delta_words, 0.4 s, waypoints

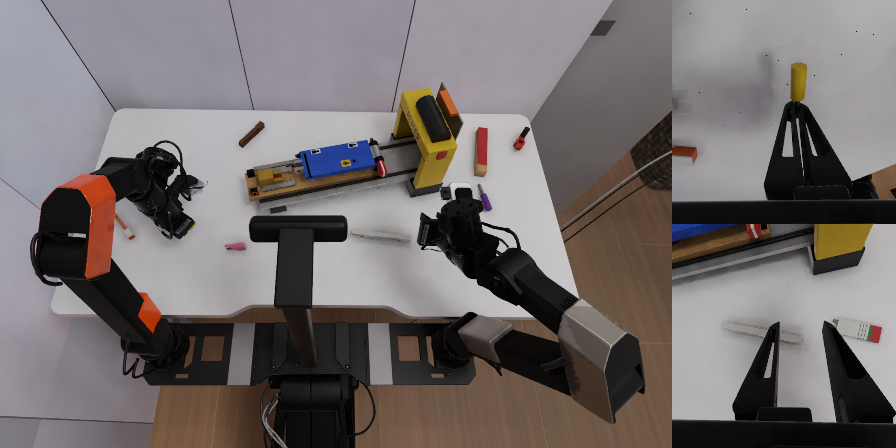R 212 732 396, -16 62 77, 98 15 9, 32. L -338 855 416, 9 100 3, 82 -6 -57, 3. Camera 896, 2 89 46, 100 -2 0

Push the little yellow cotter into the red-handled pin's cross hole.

R left 144 down 6 away 53 tipnear 5 ccw 9 tipleft 13 open 1 L right 115 up 41 away 38 tipaway 13 cw 10 tipright 20 close 3
